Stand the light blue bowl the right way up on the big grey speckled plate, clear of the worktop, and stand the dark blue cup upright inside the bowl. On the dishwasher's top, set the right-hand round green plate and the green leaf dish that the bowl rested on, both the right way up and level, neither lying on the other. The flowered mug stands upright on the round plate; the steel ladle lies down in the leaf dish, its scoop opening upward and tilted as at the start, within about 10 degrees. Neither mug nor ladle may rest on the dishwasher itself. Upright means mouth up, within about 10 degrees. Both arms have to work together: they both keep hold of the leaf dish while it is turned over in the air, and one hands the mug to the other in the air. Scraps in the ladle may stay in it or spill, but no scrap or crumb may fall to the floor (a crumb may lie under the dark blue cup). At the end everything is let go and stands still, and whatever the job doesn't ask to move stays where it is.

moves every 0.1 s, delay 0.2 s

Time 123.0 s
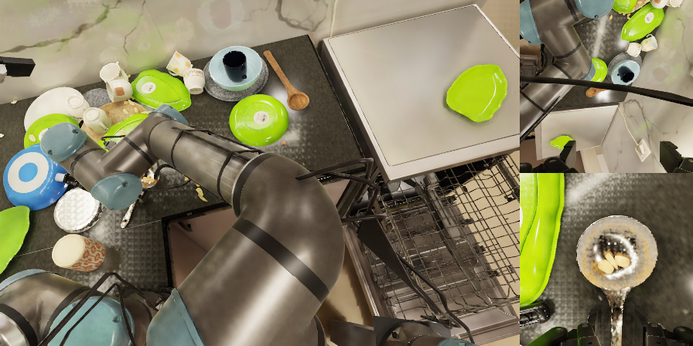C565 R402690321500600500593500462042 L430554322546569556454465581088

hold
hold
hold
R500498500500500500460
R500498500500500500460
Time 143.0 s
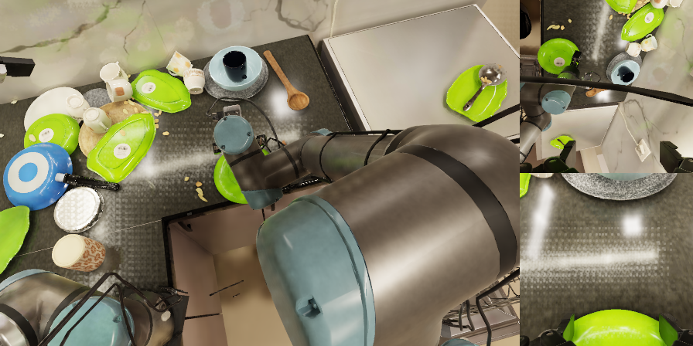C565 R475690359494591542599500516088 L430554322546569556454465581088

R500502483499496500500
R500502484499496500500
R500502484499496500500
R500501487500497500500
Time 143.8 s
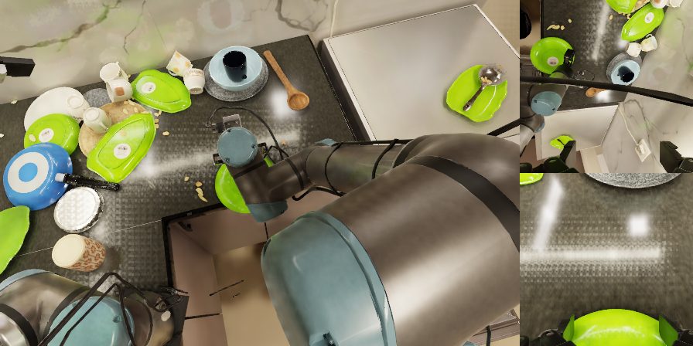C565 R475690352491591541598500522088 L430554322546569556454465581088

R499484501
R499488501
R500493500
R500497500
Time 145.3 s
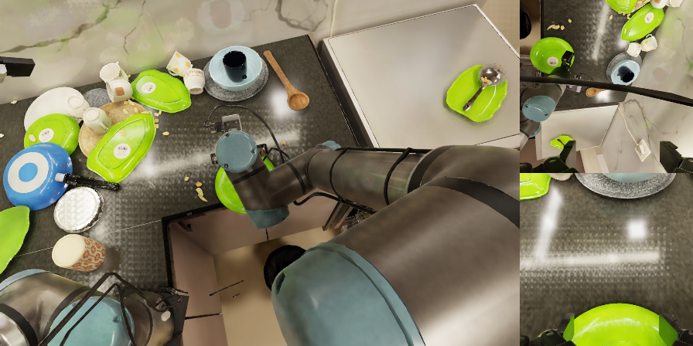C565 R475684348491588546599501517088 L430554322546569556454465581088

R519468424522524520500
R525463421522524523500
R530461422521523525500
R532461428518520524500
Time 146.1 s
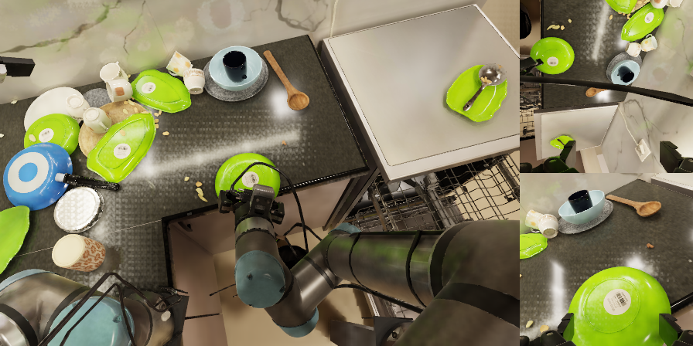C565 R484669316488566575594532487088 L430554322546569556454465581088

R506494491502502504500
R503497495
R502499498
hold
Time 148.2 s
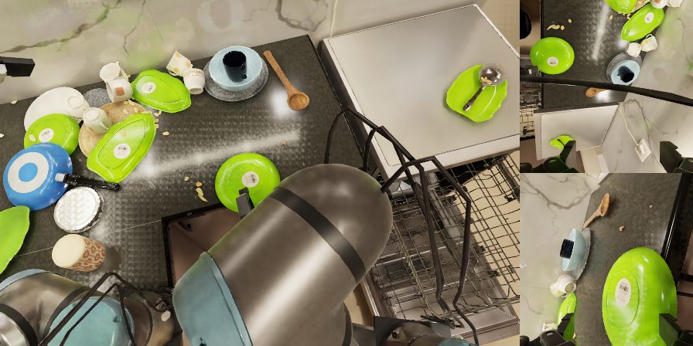C565 R483675314478540589530590467088 L430554322546569556454465581088

R502505498501503511500
R501503499500502506500
hold
hold
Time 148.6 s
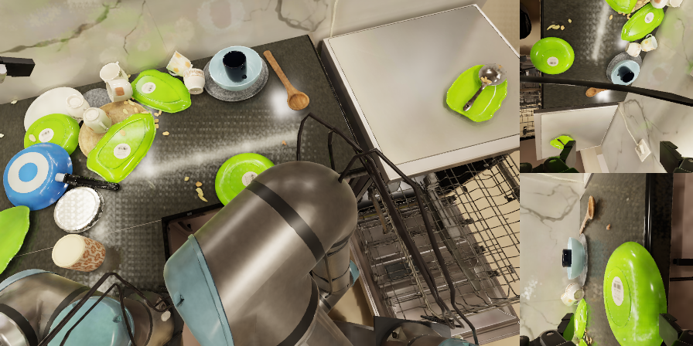C565 R484677313476535591511594467088 L430554322546569556454465581088

hold
hold
hold
hold
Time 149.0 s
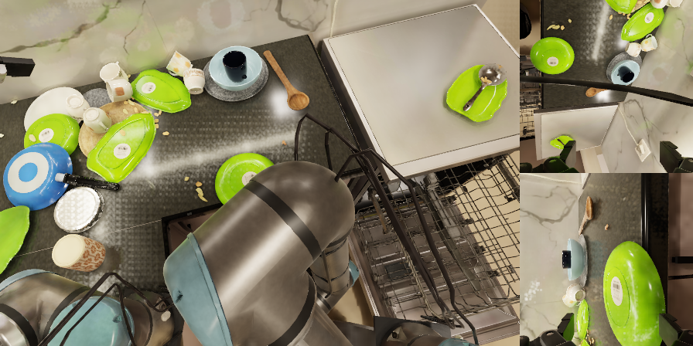C565 R484677313476534591508594467088 L430554322546569556454465581088

R500505501
R500510502
R500514503
R499516504
R499514504
R499513506
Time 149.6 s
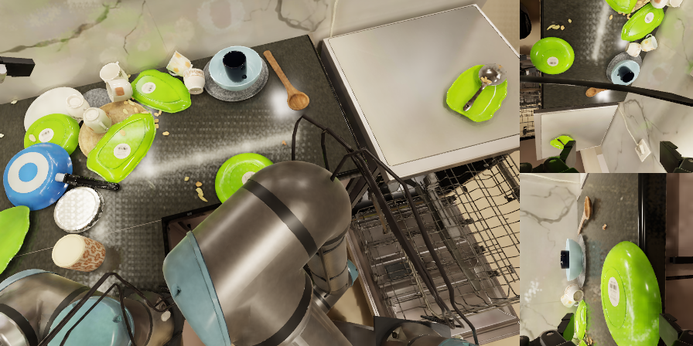C565 R484679313476534591508594467088 L430554322546569556454465581088

R499511507
R499509508
R498508509
R498507509
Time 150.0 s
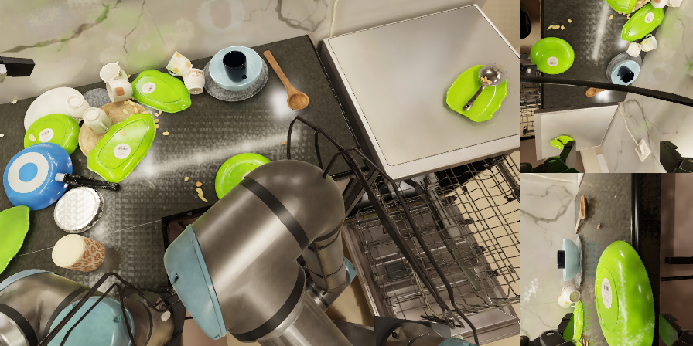C565 R484683314476534591508594467088 L430554322546569556454465581088

R498507508
R498506507
R499505506
R499504505
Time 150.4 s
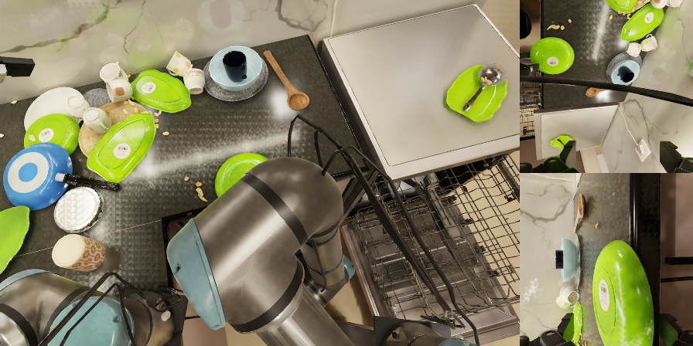C565 R483684316476534591508594467088 L430554322546569556454465581088

R499502506
R499501506
R499501506
R499500505
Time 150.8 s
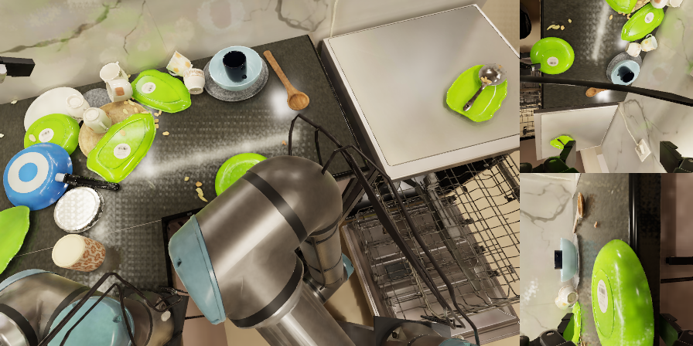C565 R483685317476534591508594467088 L430554322546569556454465581088

R499500505
R499500505
R499499505
R499499505
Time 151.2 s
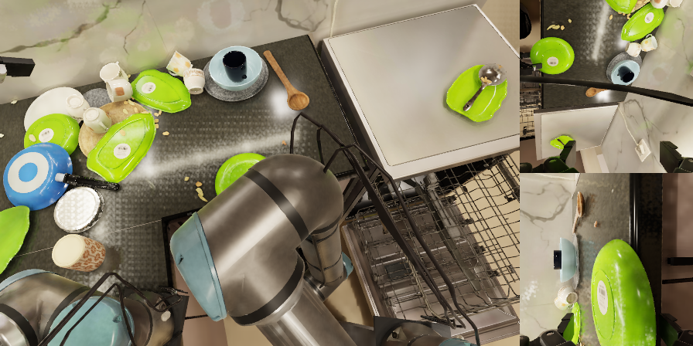C565 R483686319476534591508594467088 L430554322546569556454465581088

R499499505
R499498504
R499498504
R499498504
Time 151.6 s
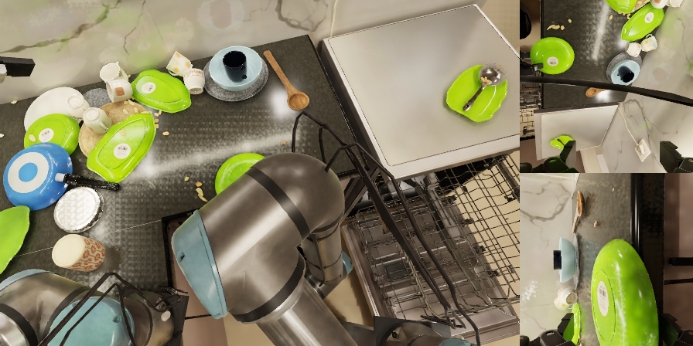C565 R482686320476535591509594467088 L430554322546569556454465581088

R499499505
R499499505
R499499504
R499499503
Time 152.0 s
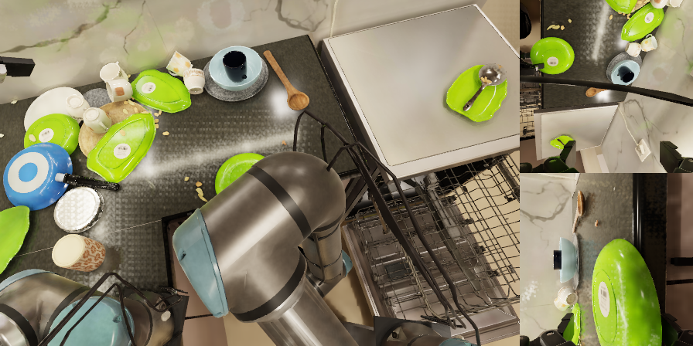C565 R482686321476535591509594467088 L430554322546569556454465581088

R499498502
hold
hold
hold
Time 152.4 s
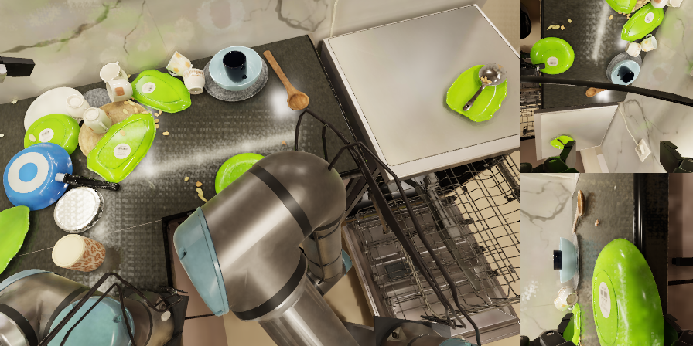C565 R482686321476534591508594467088 L430554322546569556454465581088

hold
R501495498500500500460
R501490497500500500460
R501484497500500500460
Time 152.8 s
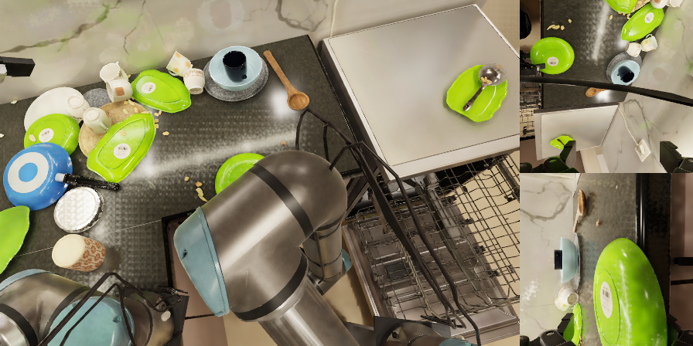C565 R482685322476534591508594467088 L430554322546569556454465581088

R500480499
R500479500500500500460
R500484500500500500460
R500489500500500499460
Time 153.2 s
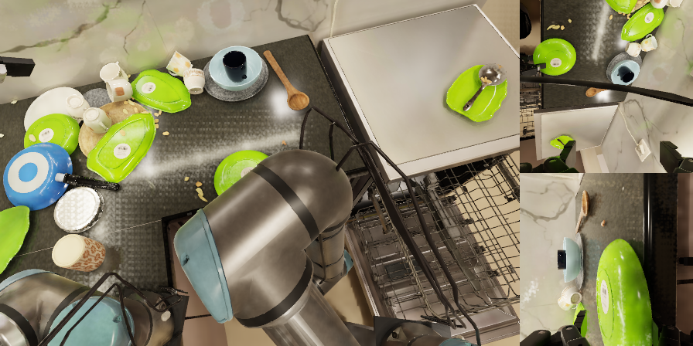C565 R482682321476534591508594467057 L430554322546569556454465581088

R500494500500500499460
R500497500500500499460
R501499500500500500469
R501500499500500500478
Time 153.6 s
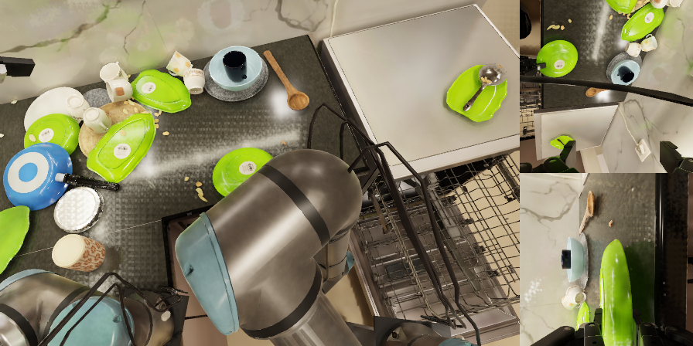C565 R482678322476534591509594467027 L430554322546569556454465581088

R501501499500500500478
R500501499500500500478
hold
R499497501
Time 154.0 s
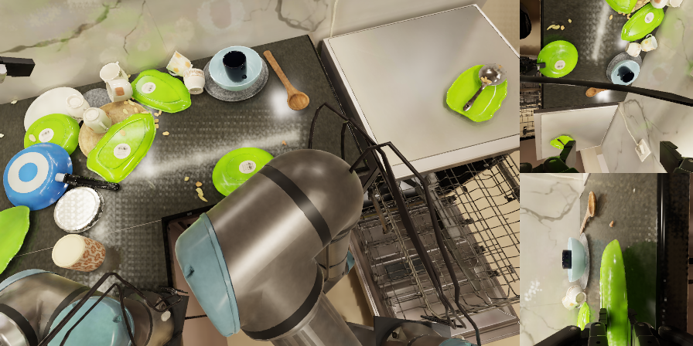C565 R482678321476534591509594467022 L430554322546569556454465581088

R496484506
R493465512
R490443517
R490423520
R492409518500500500481
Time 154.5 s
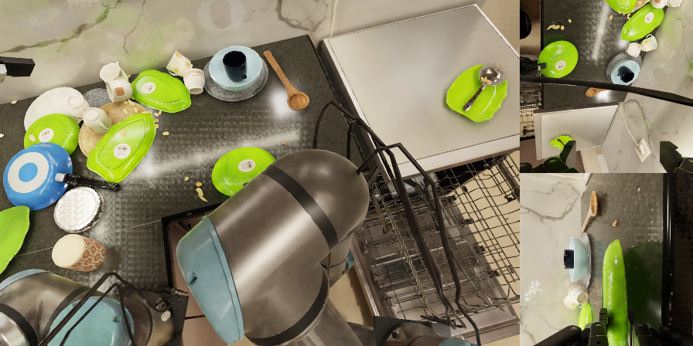C565 R481675323476534591509594467020 L430554322546569556454465581088

R497402514500500500483
R501403508500500500486
R505413503500500500490
R506432500500500500492
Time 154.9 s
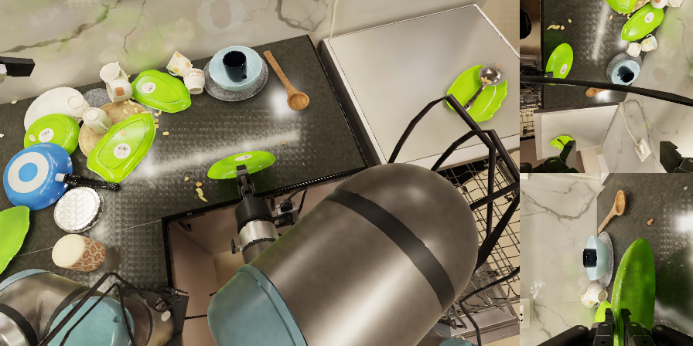C565 R479655327476534591509594467009 L430554322546569556454465581088

R505455499500500500494
R503473499500500500494
R502486499500500500494
R501493500
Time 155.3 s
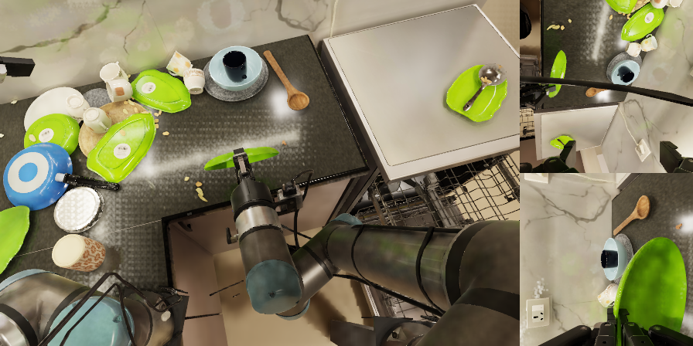C565 R480638328476534591509594467007 L430554322546569556454465581088

R500496500
R500497500
R500498500
hold
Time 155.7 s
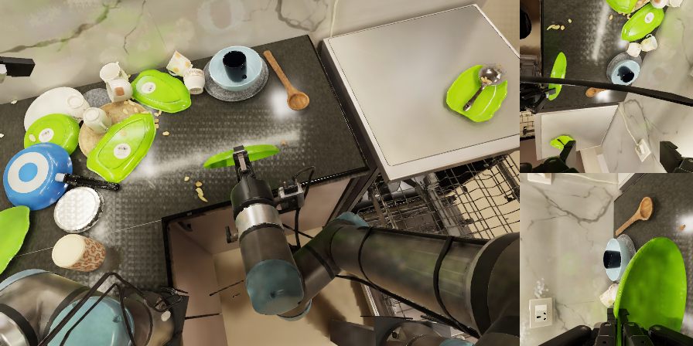C565 R480636327476535591509594467007 L430554322546569556454465581088

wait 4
R503501504499501501494
R511504513496503504494
R525508526491508509494
R542513540486513515494
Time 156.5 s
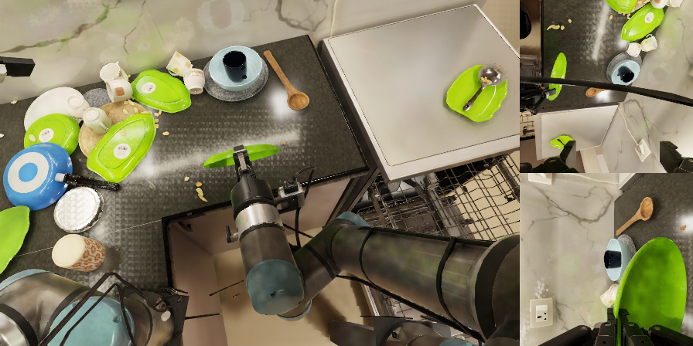C565 R481635328476535591509594467007 L430554322546569556454465581088

R561517551480519521494
R580522558475526527494
R597525559472531533494
R610527555470537538494
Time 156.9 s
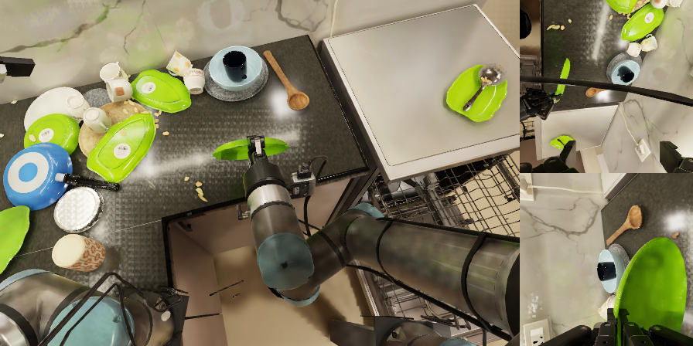C565 R489638336481542589495590457007 L430554322546569556454465581088

R619526546470541542494
R622525535470544545494
R618521523473545546494
R610517512476544544494
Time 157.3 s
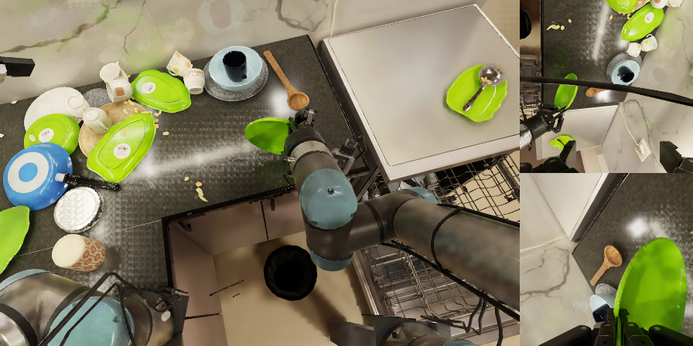C565 R514644350490558581457571444007 L430554322546569556454465581088

R596513504480541541494
R578509498484535534494
R557506496488526526494
R536503496492517517494
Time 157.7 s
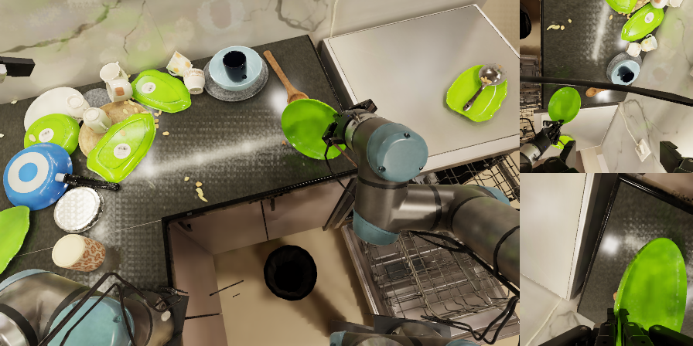C565 R541649355494572569418536455007 L430554322546569556454465581088

R521502497496510510494
R510501498498505505494
R505500499499503503494
R502501499
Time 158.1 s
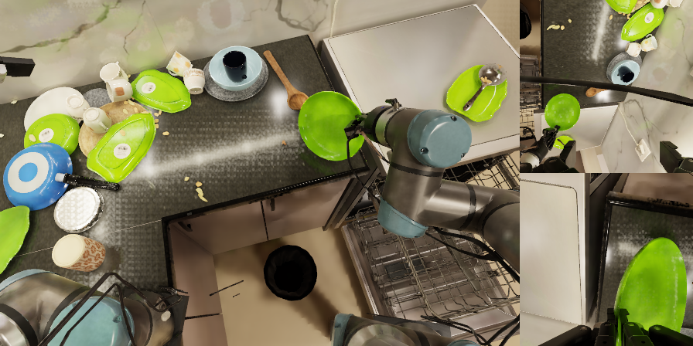C565 R551650354493576565407519468007 L430554322546569556454465581088

hold
hold
hold
R505505503498502502494
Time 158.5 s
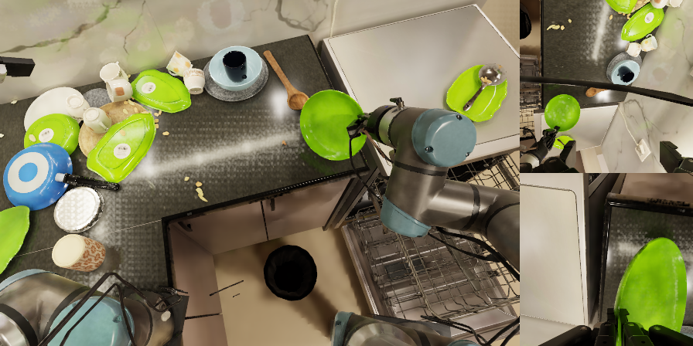C565 R552649354493576565406517470007 L430554322546569556454465581088

R522517511494509510494
R547533521488520522494
R576551529482533535494
R603565532477545548494
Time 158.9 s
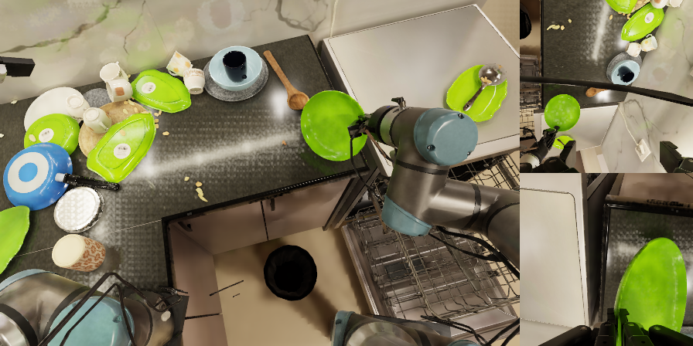C565 R554651355492577563405513472007 L430554322546569556454465581088

R588554525481539540494
R602558520480545547494
R611558513480549550494
R590546508484540541494
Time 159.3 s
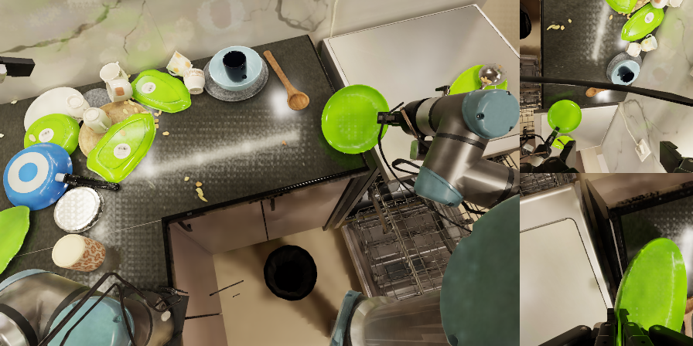C565 R574664362484583553402479503007 L430554322546569556454465581088

R595545503485542543494
R589539499487539540494
R576532497490533533494
R555523497493524524494
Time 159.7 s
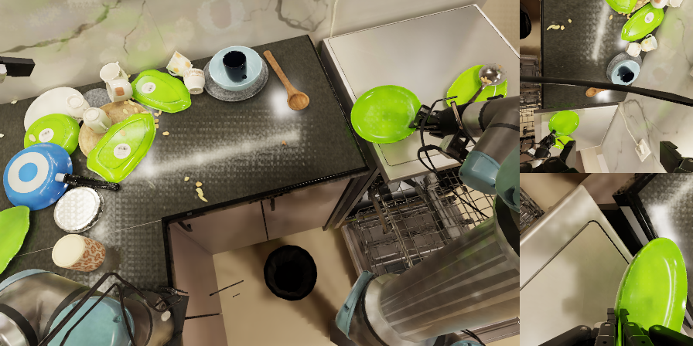C565 R597676364472582549424450541007 L430554322546569556454465581088

R534514497496515515494
R518508499498508508494
R509504500499504504494
R504502500
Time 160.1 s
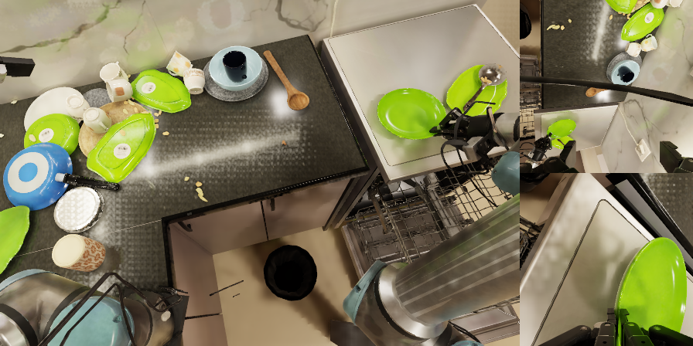C565 R612682363465579551448438559007 L430554322546569556454465581088

R502501501
hold
hold
hold
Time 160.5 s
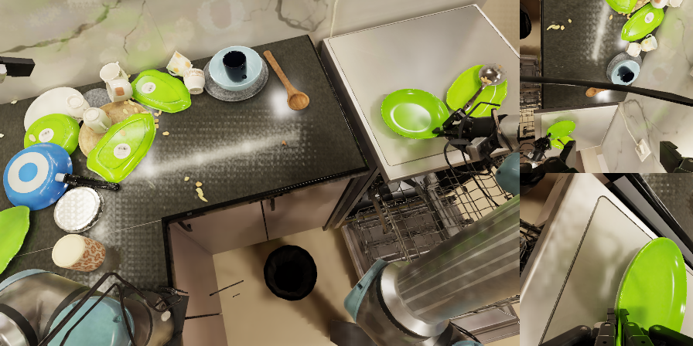C565 R613683363464578551452437561007 L430554322546569556454465581088

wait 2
R500506499501499499494
R500518499
R500525498501498499494
R500522498
R500516498
R500509498
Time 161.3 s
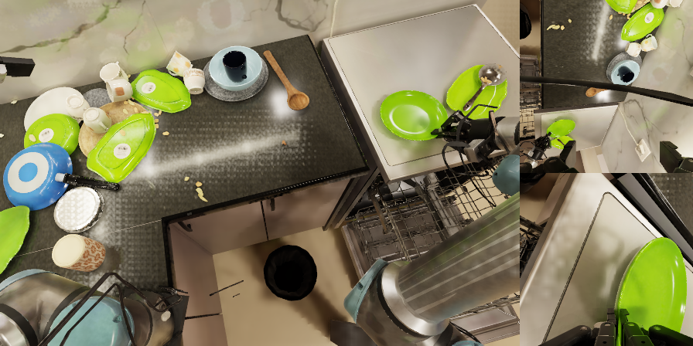C565 R613686363464578551451437560007 L430554322546569556454465581088

R500505499
R500503499
hold
hold
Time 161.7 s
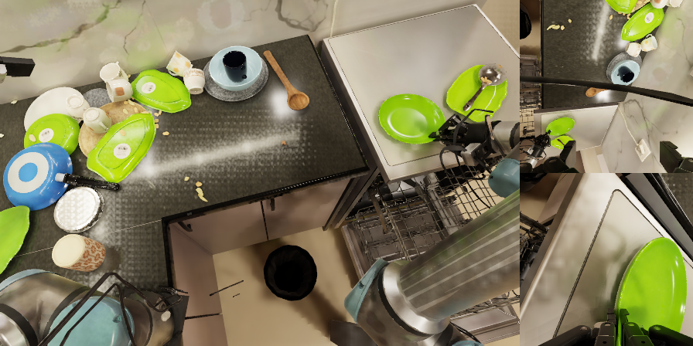C565 R613689363464578551450437560007 L430554322546569556454465581088

hold
hold
hold
R501497499500500500518
R501496499500500500518
